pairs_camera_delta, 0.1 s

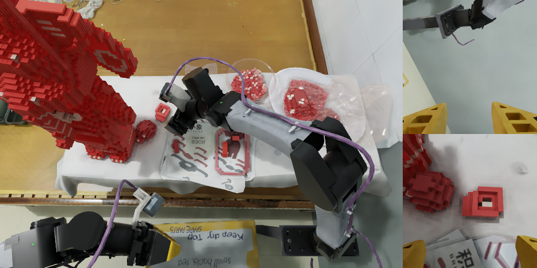R -83 -62 738, -67 5 74, 37 -84 39, 71. L -60 233 501, 93 25 26, 31 -17 -94, 35. Camera 747, 0 -33 -94

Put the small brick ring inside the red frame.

R: position x=-22 y=-18 z=+24 rotation rx=+1.4 ry=+0.4 rz=+5.8 grip=+1 | L: position x=+0 y=+0 z=+0 rotation rx=+0.1 ry=-0.1 rz=+0.0 grip=+1
